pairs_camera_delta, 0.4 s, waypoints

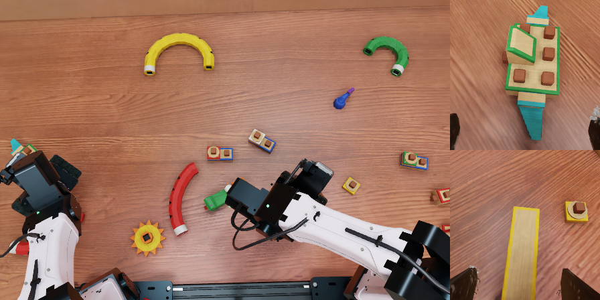R 176 82 827, 47 -26 84, 78 57 -26, 58. L -404 72 845, -56 -16 82, 57 -78 24, 89. Camera 908, -1 -34 -94

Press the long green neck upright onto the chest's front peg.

R: position x=+21 y=+3 z=+26 rotation rx=-0.2 ry=+1.9 rz=+3.0 grip=-1 | L: position x=+1 y=+1 z=+29 rotation rx=-1.6 ry=+0.6 rz=+5.0 grip=+1
